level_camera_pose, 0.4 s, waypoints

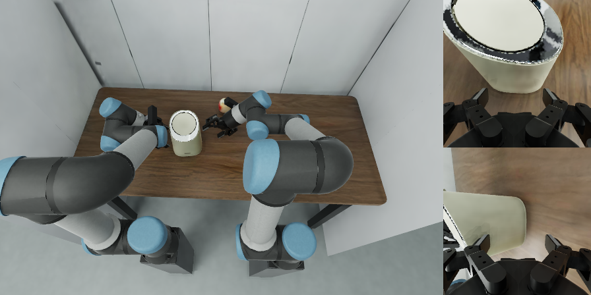R -35 930 610, -70 71 -7, 71 70 6, 85. L -232 938 589, 57 82 8, 14 0 -99, 85. Camera 1010, 1 87 50, 100 -1 0
R491733403430571493571570506085 L442735397557582508514500401085

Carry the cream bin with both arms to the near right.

R489735402 L447738398557582507513500401085
